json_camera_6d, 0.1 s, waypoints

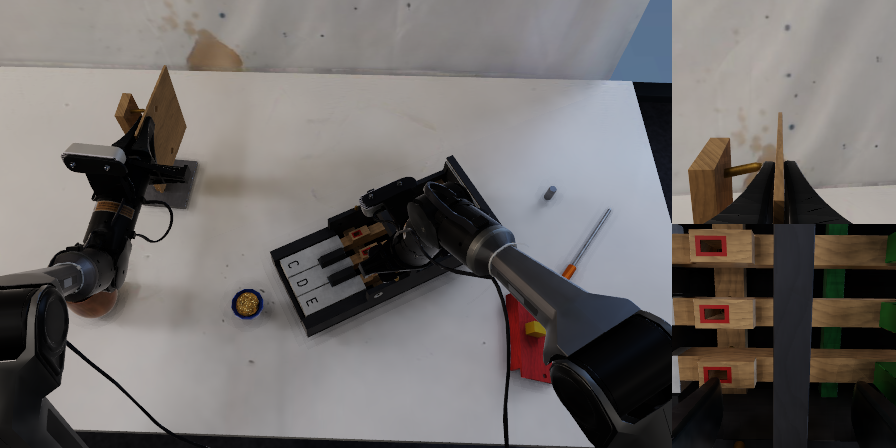R 105 54 849, -8 31 95, 90 -38 20, 69. L -281 -143 811, 13 -90 41, 99 12 -6, 4. Camera 875, 0 -46 -89
{"right": {"position": [0.105, 0.054, 0.849], "rotation": [-0.426, -0.870, 0.247, 0.902, -0.385, 0.197], "gripper": 0.069}, "left": {"position": [-0.281, -0.143, 0.811], "rotation": [-0.008, -0.414, -0.910, 0.991, 0.119, -0.062], "gripper": 0.004}}

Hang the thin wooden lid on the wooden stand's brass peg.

{"right": {"position": [0.105, 0.054, 0.850], "rotation": [-0.425, -0.871, 0.246, 0.902, -0.384, 0.197], "gripper": 0.070}, "left": {"position": [-0.282, -0.142, 0.813], "rotation": [-0.007, -0.423, -0.906, 0.992, 0.112, -0.060], "gripper": 0.000}}
